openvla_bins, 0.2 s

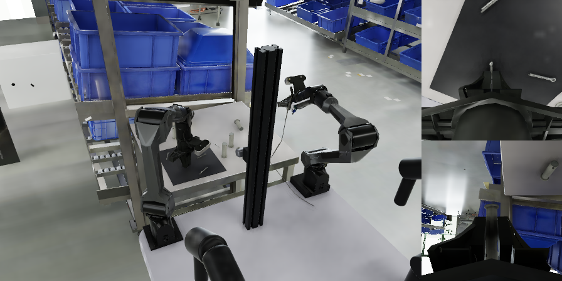R 324 -148 1427, -18 6 98, -97 18 -19, 13. L -96 89 1380, 4 82 57, 58 -48 66, 2. Camera 870, 0 -83 -56

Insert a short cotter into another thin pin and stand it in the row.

128 128 128 128 128 128 0 128 128 128 129 128 128 1
